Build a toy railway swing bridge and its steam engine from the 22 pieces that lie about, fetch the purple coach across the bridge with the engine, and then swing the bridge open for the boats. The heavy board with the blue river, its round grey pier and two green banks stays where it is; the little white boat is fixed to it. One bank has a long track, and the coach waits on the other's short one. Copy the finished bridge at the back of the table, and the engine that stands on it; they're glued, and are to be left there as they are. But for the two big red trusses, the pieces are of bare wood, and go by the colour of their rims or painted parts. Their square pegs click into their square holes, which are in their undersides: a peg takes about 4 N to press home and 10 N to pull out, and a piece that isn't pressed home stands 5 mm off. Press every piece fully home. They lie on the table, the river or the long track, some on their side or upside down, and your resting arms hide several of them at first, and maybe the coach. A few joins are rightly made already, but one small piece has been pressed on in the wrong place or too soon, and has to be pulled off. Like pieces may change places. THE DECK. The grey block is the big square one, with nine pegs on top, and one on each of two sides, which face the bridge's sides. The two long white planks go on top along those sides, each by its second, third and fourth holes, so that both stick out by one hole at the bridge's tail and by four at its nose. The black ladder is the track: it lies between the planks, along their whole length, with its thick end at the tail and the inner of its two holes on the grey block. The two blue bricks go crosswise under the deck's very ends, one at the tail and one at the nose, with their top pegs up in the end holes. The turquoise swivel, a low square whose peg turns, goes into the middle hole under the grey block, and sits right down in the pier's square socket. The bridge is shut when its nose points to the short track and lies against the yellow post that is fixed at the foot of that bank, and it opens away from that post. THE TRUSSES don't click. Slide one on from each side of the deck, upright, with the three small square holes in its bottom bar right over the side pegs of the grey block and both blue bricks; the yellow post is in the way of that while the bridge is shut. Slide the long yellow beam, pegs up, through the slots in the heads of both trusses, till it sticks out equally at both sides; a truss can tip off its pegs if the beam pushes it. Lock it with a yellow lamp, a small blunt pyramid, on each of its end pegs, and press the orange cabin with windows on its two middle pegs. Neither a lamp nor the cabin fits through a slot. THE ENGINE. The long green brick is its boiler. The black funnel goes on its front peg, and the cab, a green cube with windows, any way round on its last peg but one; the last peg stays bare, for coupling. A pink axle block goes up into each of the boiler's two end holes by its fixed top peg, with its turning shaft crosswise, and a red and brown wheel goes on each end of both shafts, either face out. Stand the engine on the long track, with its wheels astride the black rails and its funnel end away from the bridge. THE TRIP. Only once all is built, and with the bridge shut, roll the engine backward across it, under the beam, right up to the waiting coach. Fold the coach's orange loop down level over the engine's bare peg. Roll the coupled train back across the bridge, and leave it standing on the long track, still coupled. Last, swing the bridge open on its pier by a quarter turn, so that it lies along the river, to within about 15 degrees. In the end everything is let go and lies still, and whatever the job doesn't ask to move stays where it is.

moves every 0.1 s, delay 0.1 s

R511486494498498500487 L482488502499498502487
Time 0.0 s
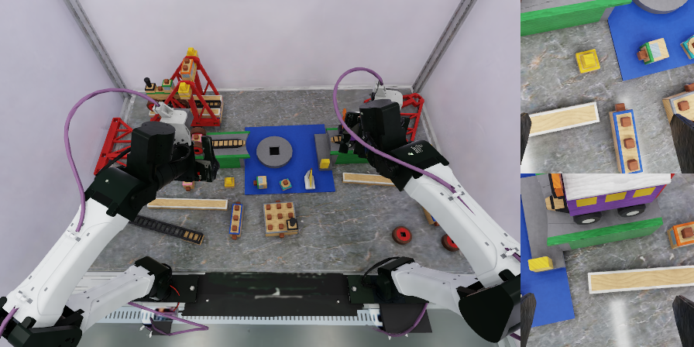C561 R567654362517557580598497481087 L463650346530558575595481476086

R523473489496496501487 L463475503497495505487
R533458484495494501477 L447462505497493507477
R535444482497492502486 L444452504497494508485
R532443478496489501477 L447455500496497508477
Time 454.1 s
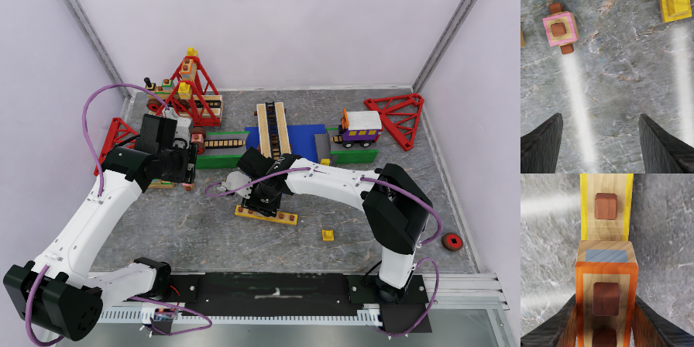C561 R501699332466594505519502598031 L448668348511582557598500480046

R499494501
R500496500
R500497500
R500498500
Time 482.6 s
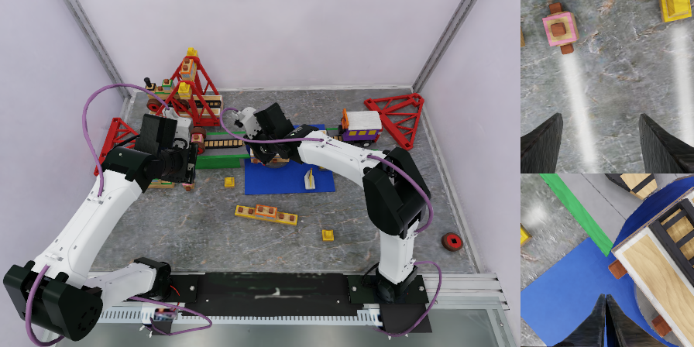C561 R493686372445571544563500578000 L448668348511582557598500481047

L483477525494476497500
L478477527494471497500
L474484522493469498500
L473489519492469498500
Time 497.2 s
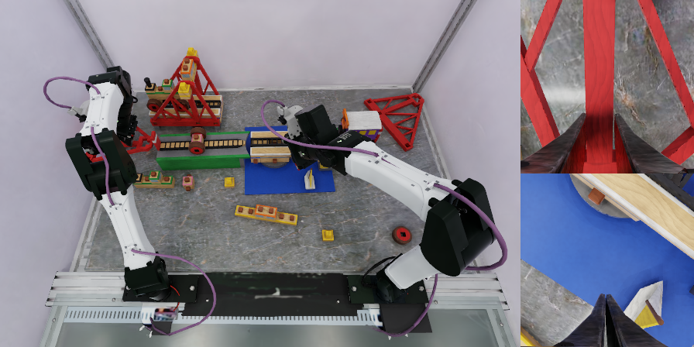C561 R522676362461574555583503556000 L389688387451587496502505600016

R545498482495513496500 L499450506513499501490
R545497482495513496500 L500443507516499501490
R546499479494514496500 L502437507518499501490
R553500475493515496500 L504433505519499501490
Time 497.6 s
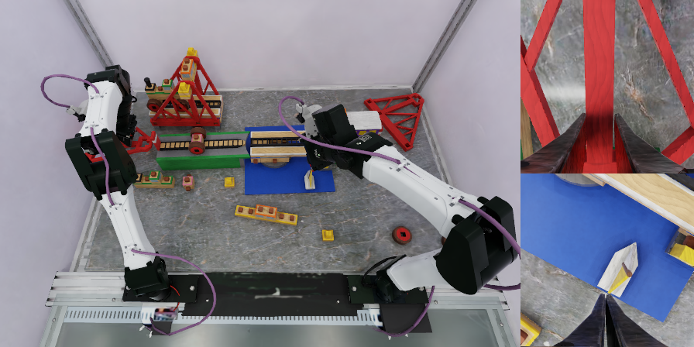C561 R533673359468575557589503546000 L390686386452587495502507600016

R545500479495513496500 L503435506519499501490
R543499479495513496500 L504433506520499501490
R544501478494513496500 L506433506520499501490
R552502475493515496500 L508432505520500501490
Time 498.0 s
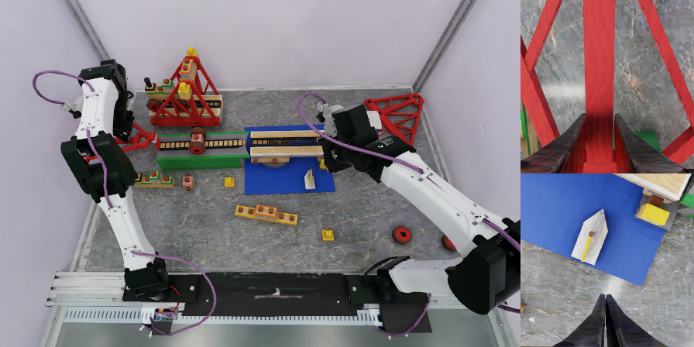C561 R544669356475577559593503536000 L391680386452588499502502600016

R544503478494513496500 L507437505519500501490
R542499477496510497500 L509432503521500500490
R541498476497508497500 L513427502522501499490
R525498481501500498500 L519423500524501498490
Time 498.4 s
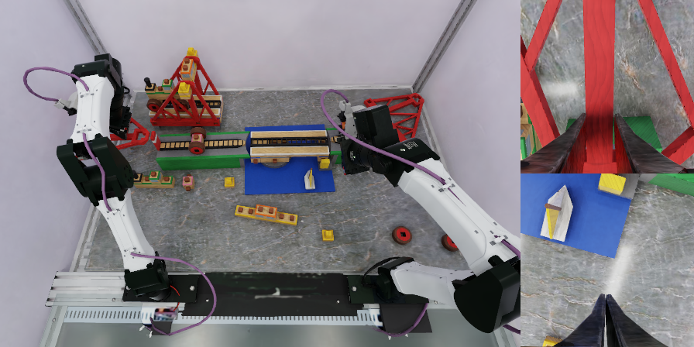C561 R555666352482577561597502525000 L392674384453588503502498600016

R515501485501497498500 L516430501522501499490
R495502491505488499500 L519430500523502498490
R486502497509483499514 L522432499522503496490
R479499501514479500506 L526432498523504495490
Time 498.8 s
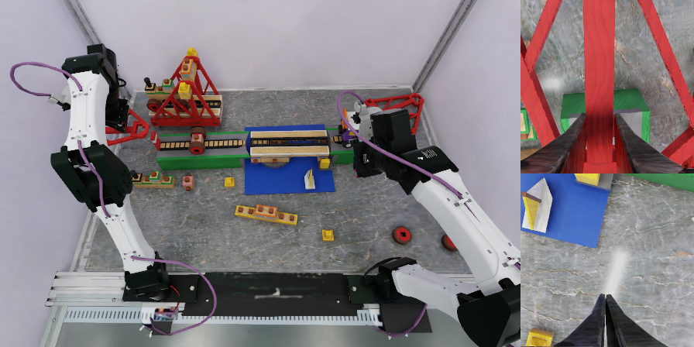C561 R560664350482575564597501525000 L396664383455589511504489599016

R476491505519477501511 L532431497524505494490
R475487508522477501500 L535429497525506493490
R475486510523477500511 L538433497524506492490
R474487510523478500506 L540440496523507491490
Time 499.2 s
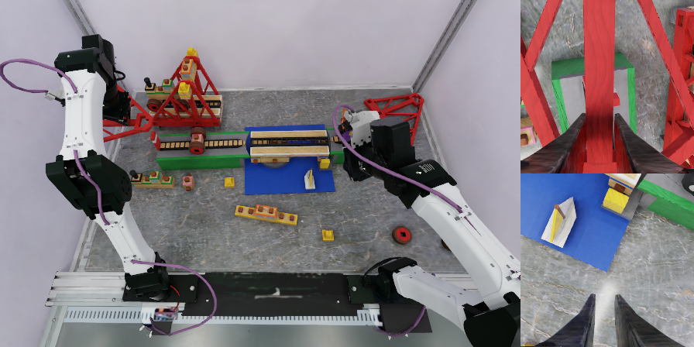C561 R554663350469565570590497543012 L404654382461589523508479597016

R474486511524478499509 L542446497521508490490
R474486510525478499505 L544450497521509489490
R474484510526479499513 L545451499521510488490
R475483510527479499510 L546453499521510487490
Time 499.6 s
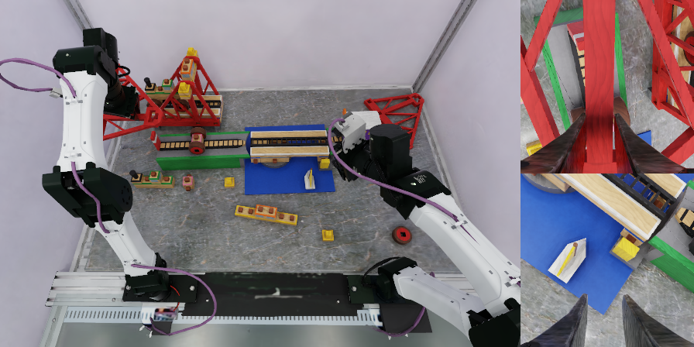C561 R547661353455551574580486558022 L415648381470590532513471595016

R474482509528480499510 L546453502521511487490
R475481509529481499500 L547454503521511487490
R474480508530481498500 L548455504521511486490
R475479508530482498500 L548456503521512486490
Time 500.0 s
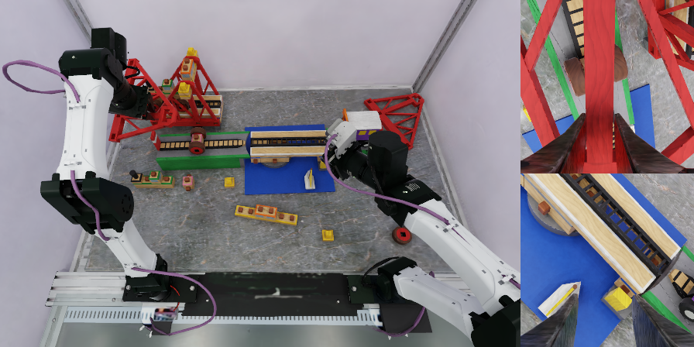C561 R541658356442535574569472567033 L427645379483591538518465592016

R475479507531482498500 L548457503521512485490
R475482507530483498500 L549456503521512485490
R475485506530484497500 L549456503521513485490
R475484506530485498500 L550456502520513484490
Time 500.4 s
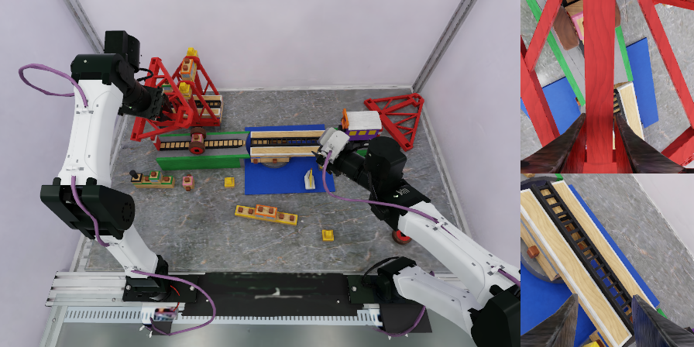C561 R534654359431517571558454567033 L439645378497591542524460588016

R476483505532485498500 L550457501520514484490
R477482504532486498500 L549457500519513483490
R476482504532487498500 L550457499519514483490
R474480504531488498500 L550456499519514483490
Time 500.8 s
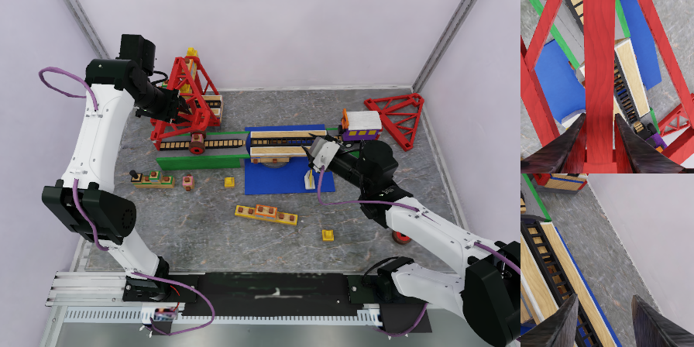C561 R527652362423502563548436561033 L452646377511590543529456585016

R469482509524491499500 L551457498519515483490
R465483514517495500500 L554458495518517481490
R474482512511498501500 L555460494517517481490
R487479508509500502500 L551458494517516481490
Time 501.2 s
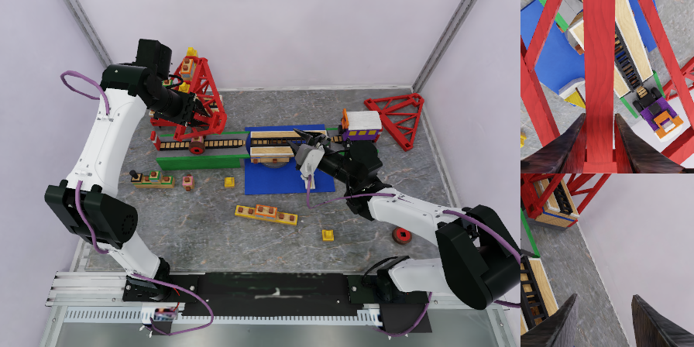C561 R517651365416494554540426554033 L464647375524587542535451580016

R501484504507502502500 L550455493518516481490
R504489504505503501500 L550454492518516480490
R504492503504502501500 L551454490518517480490
R504493503503502501500 L550454490518517479490
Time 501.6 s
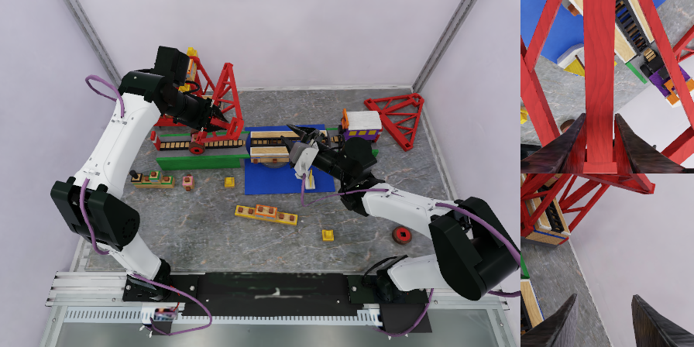C561 R514648366416491553540424551033 L477649372538584538540448576016

R504494503502502501500 L550454489518517479490
R503496503 L550454489518518479490
R502497502 L547452489519517479490
R501497501 L544451490519516480490
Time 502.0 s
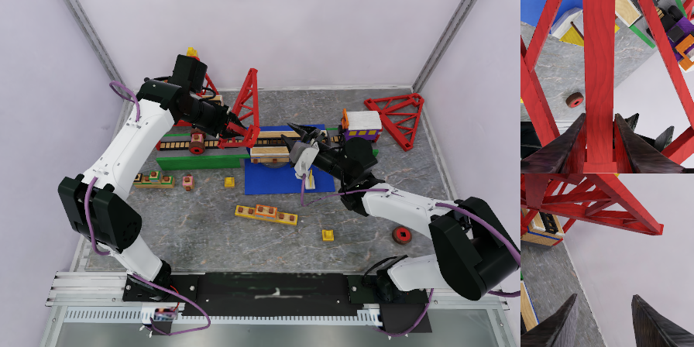C561 R514647366416489554541423549033 L489651368550580533544443570016

R501498500 L538452492518515481490
L528450495517511483490
L524450496517510483490
L522454496516510484490
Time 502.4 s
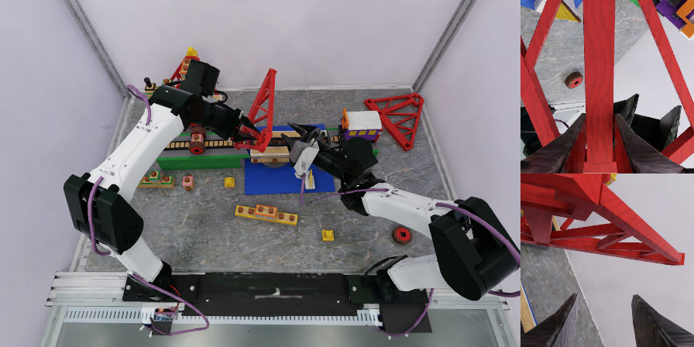C561 R514647367417489554542423549033 L497651366558575531546438563016

L522456495515510485490
L522454495515510485490
L522454495516510485490
L521456496515510486490
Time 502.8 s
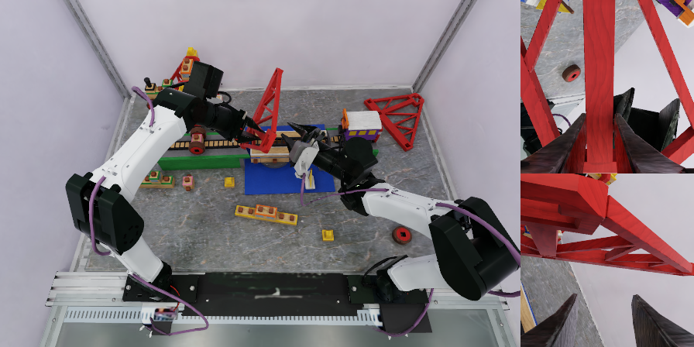C561 R514647367417489554542423549033 L500651365562573530546435561016

L521458495515510486490
L519458496514509486490
L516459497514508487490
L513459498513507488490
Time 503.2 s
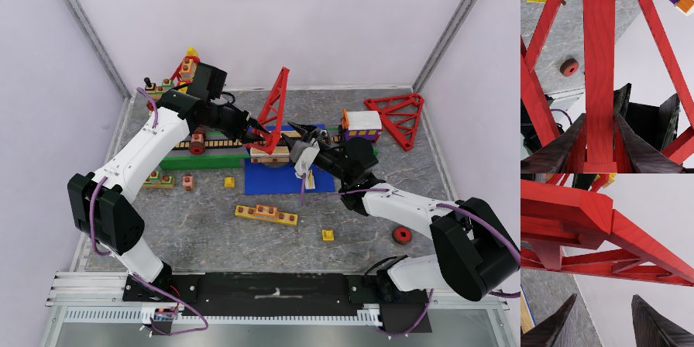C561 R514646366417488554542423548033 L503650365565570529547433558016

L511459499513507488490
L511459499513507488490
L511459499513507488490
L510461499513506489490
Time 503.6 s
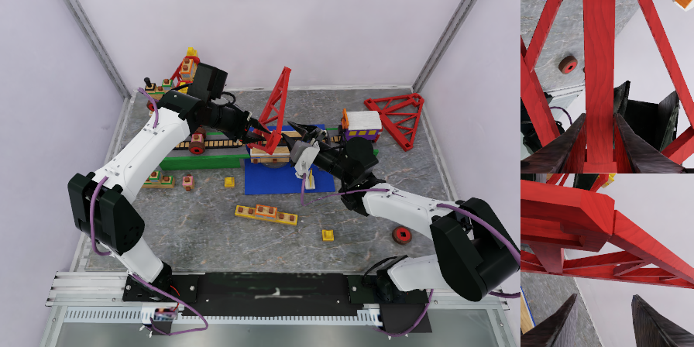C561 R514646367417488554542423548033 L504650364567569528546432557016

L507464499511504491490
L505469499510503493490
L503476499507502496490
L502485501505501498490
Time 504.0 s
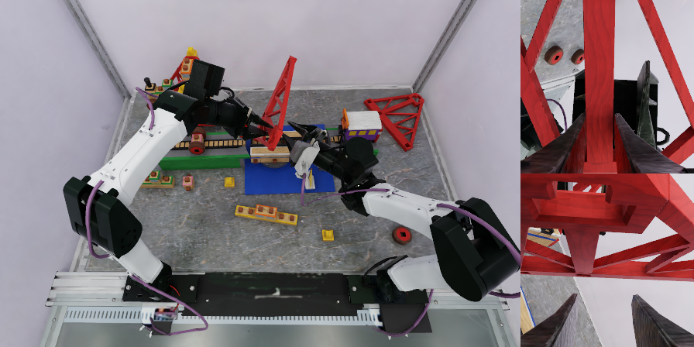C561 R514646367417488554542423548033 L506643364573562531543425550016

L501495502
L499504502
L498506501
L498506501
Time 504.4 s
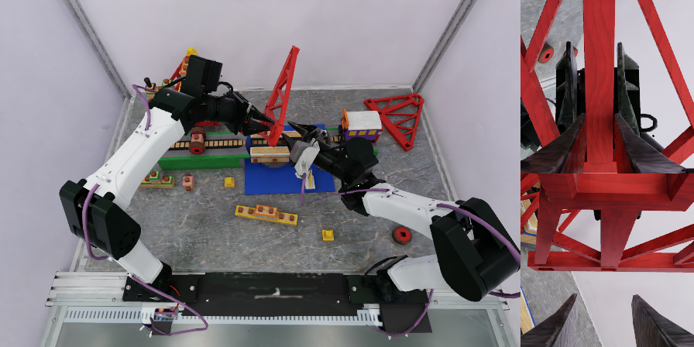C561 R514646367417489554542423548033 L507639364574558532542421546016

L499506501
L499506501
L499506501
L499506500
L499506501
L499505501
L499506501
L499505500
L499505500
L499505500
L499504500
L500504500
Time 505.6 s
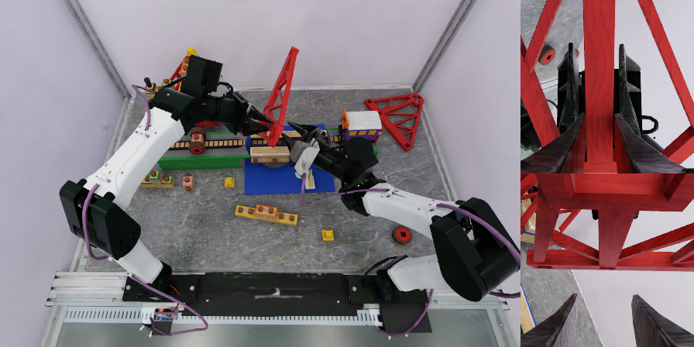C561 R514646367417489554542423548033 L506639364574559533542422546016

L500503500
R494496506501500500500 L500503500
R489492510 L500503500
R489492511 L500503500
R486494513 L500503500
R485501513500501500500
R486503511
